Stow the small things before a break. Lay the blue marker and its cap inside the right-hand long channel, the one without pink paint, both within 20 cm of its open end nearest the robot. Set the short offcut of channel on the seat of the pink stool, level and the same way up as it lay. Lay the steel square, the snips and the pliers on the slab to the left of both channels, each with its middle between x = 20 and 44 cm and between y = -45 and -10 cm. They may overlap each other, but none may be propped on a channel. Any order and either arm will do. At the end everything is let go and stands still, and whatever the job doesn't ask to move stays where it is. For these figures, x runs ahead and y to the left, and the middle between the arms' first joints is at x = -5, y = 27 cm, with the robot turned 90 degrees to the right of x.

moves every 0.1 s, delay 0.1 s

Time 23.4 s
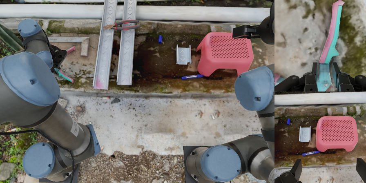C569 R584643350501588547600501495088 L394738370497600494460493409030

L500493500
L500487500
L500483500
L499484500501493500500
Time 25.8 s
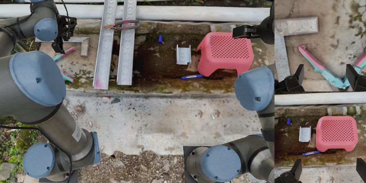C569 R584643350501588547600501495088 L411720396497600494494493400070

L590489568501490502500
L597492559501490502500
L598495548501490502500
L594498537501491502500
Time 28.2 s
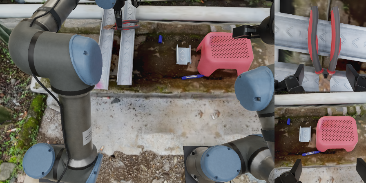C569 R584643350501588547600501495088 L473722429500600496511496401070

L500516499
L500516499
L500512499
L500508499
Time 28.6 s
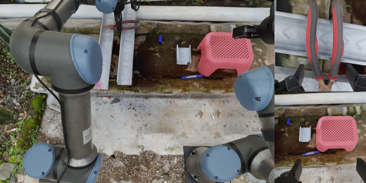C569 R584643350501588547600501495088 L473727429500600496511496401070

L500506499
L500506499
L501504499500500500460
L500502499500500500460
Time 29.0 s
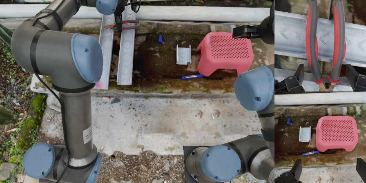C569 R584643350501588547600501495088 L473729429500600496511496401069

L500501499500500500460
L500500500500500500460
L500500500500500500460
L500500500500500500460
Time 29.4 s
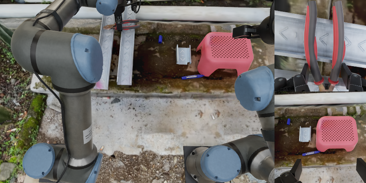C569 R584643350501588547600501495088 L473730429500600496511496401054

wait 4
L500494500
L500488500
L500483500
L500479500
L500479500
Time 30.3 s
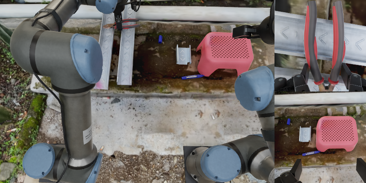C569 R584643350501588547600501495088 L473727429500600495511495401054

L500479501
L500481501
L500487501
L500493500
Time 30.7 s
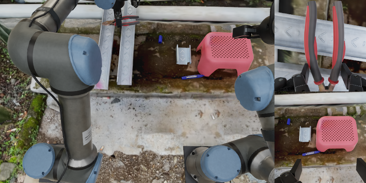C569 R584643350501588547600501495088 L473721429500600495511495401054

L500496501
L500497501
L500497500
L500497500
L500497500
hold
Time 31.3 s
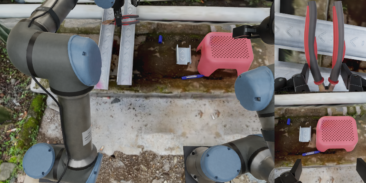C569 R584643350501588547600501495088 L473720429500600496511496401054

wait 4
L494499498
L478498492500501501490
L456496481
L435496468499502502490
L422496456499502502490
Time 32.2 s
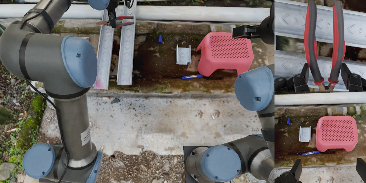C569 R584643350501588547600501495088 L463719425499600496510496401054

L416498445499503503490
L418501436499503503490
L425504430498504503490
L436507430498503502490
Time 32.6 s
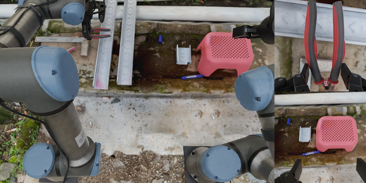C569 R584643350501588547600501495088 L434718405496600494507495400054

L449508436498503502490
L463508448
L478506466
L491503484
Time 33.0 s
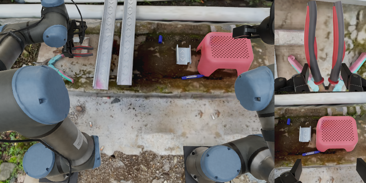C569 R584643350501588547600501495088 L416720383493600493504493400054

L498502496
hold
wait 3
L500507499
L499513499
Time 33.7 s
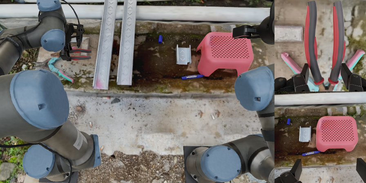C569 R584643350501588547600501495088 L415721381493600493504493400054

L499517498
L499517498
L499517498
L499518499
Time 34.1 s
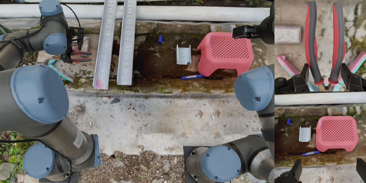C569 R584643350501588547600501495088 L415726381493600493503493400054

L499512499
L499512499
L499513499
L499518499
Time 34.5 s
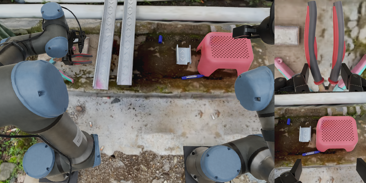C569 R584643350501588547600501495088 L414731380493600493503493400054

L499518498
L499517498
L499517498
L499512499
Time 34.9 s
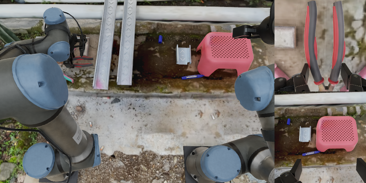C569 R584643350501588547600501495088 L414737380493600493503493400054

L499508499
L499505500
L500505499
L500506499
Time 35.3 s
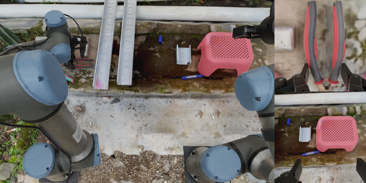C569 R584643350501588547600501495088 L414740380493600493503493400054

L500503499500501500514
L500501500500501500512
L500499500500500500512
L500498500500500500506
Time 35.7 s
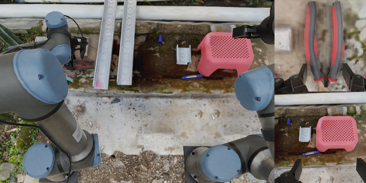C569 R584643350501588547600501495088 L414741380493600493503493400063

L500492500
L500486500
L500482501
L500482501
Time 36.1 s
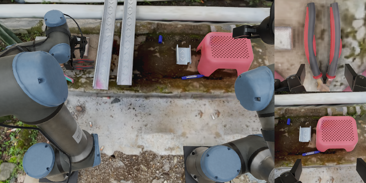C569 R584643350501588547600501495088 L414738379493599492503493400066

L500482501
L500482501
L500482501
L500488501
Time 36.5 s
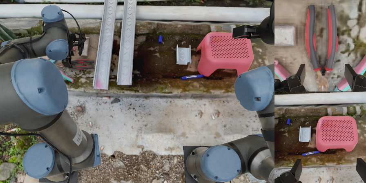C569 R584643350501588547600501495088 L414732379493599492503493400066

L500494500
hold
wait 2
L496491500
L486470498
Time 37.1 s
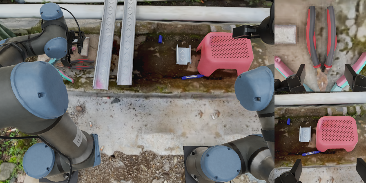C569 R584643350501588547600501495088 L413730379493600493503493400066

L473442494
L465420486
L465414478
L472423474
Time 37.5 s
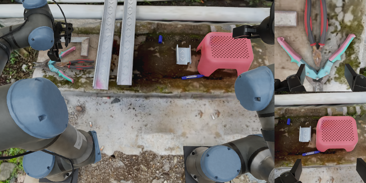C569 R584643350501588547600501495088 L404709376493599492503493400066

L482447480
L492475490
L498494498
hold
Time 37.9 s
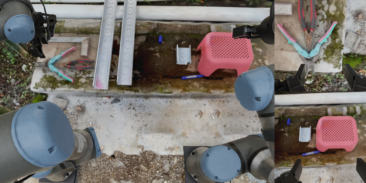C569 R584643350501588547600501495088 L398692370493600493503493400066

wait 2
R498501503
R493504513498500500500
R485509528496500501500
R476516543493500502500
R467524555492501502500
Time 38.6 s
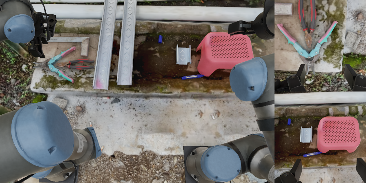C569 R580645358501590543600502495088 L398692370493600493503493400066

R460534565490501502500
R454545571489501502500
R449557575488501502500
R445569574488501501500
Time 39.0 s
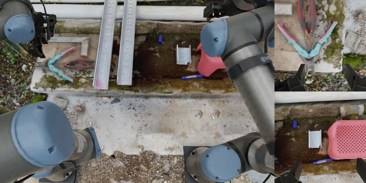C569 R567658379499595533600503494088 L398692370493600493503493400066

R443580571487502501500
R443590565487502501500
R445596557487502500500
R449599547488502500500
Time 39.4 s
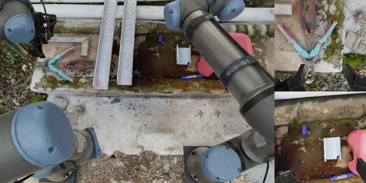C569 R547687404498599517600503491088 L398692370493600493503493400066

R455596537489502499500
R462589528491502499500
R469577520492501499500
R477559512494501500500
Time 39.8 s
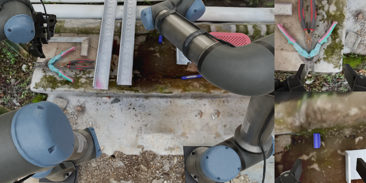C569 R532720417500600504599501488088 L398692370493600493503493400066

R486537506496501500500
R493517502
R498505501
hold
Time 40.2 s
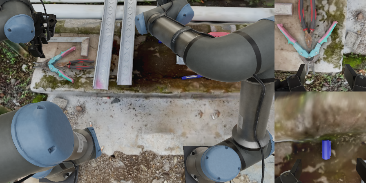C569 R527733419500600500599500487088 L398692370493600493503493400066

hold
hold
R500506501500499500460
R500512501500499500460
R500517501500499500460
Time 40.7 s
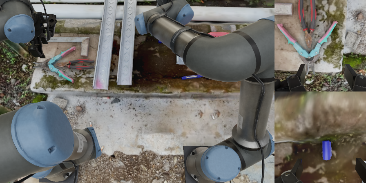C569 R527734420500600500599500488078 L398692370493600493503493400066

R501517501500499500463
R501517500500499500479
R501517500500499500488
R501518499
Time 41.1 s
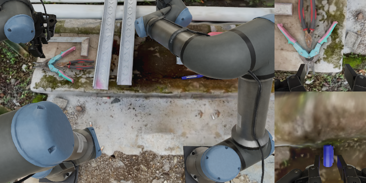C569 R527739420500600500599500489032 L398692370493600493503493400066

R501517499
R501513499
R501509499
R501506499
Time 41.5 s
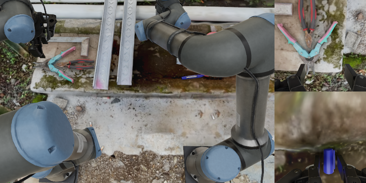C569 R527744420500600500599501489032 L398692370493600493503493400066

R501506499
R501504499499500500468
R501502499499500500468
R501501499499500500471
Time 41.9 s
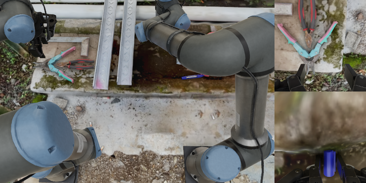C569 R527746420500600500599500489024 L398692370493600493503493400066

R501500500500500500483
R501500500500500500483
R501500500500500500483
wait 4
R500494500
R500488500
R500482500
R500481501
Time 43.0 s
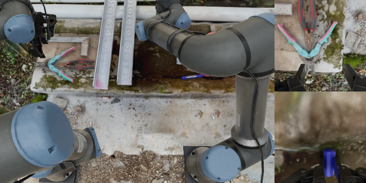C569 R527744420500600499599500489018 L398692370493600493503493400066

R499481501
R499481502
R499483502
R499489501
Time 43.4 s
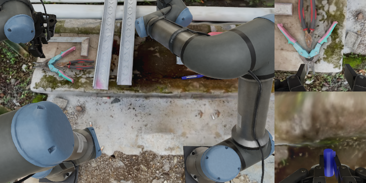C569 R527738420500600499599500489018 L398692370493600493503493400066

R499495501
R499498501
R499498501
R499498501
R499498501
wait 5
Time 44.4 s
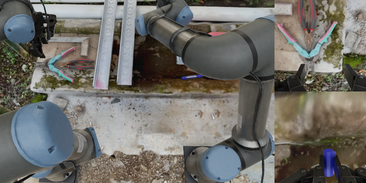C569 R527736420500600499599500489018 L398692370493600493503493400066

R485494488
R448478457500499500490
R407461413499498501490
R427469429
R427467410499498501490
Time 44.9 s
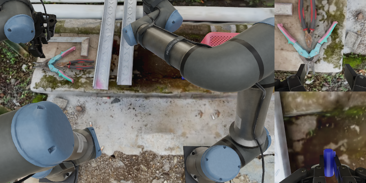C569 R507727403499600499600501491018 L398692370493600493503493400066

R433468394498497500490
R441472403499497500490
R463480421499498500490
R481490447
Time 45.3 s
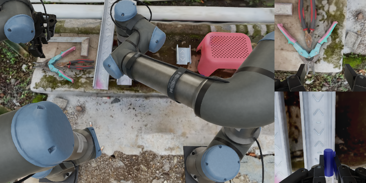C569 R485717371498600498600502494018 L398692370493600493503493400066

R483491454
R497499488
hold
hold
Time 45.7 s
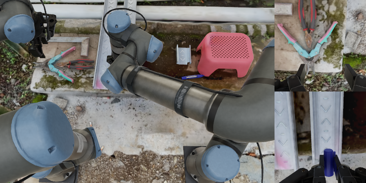C569 R480714358498600497600502494018 L398692370493600493503493400066

hold
R501507500
R501513500
R500517500
R500517500
R500517499
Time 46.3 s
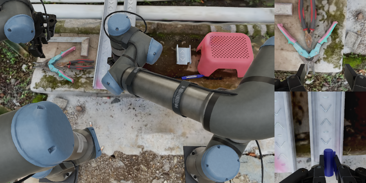C569 R480718358498600497600501494018 L398692370493600493503493400066

R500513499
R499513499
R499514500
R499518499
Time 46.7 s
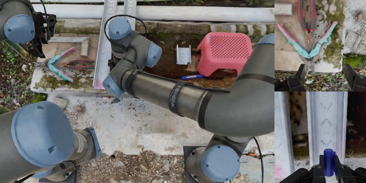C569 R480723358498600497600501494018 L398692370493600493503493400066

R500518499
R500517499
R500513500
R499509500
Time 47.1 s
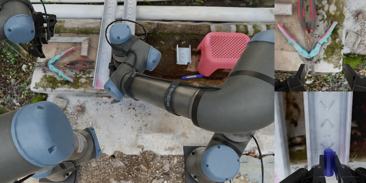C569 R480729358498600497600501494018 L398692370493600493503493400066

R499506500
R500505499
R500505499
R500503499499499500514
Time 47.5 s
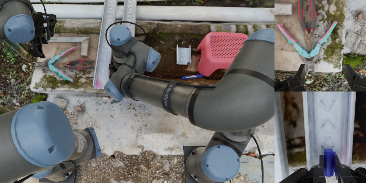C569 R480731358498600497600501494018 L398692370493600493503493400066

R500501500499499500509
R500499500500499501509
R500498501
R499492501
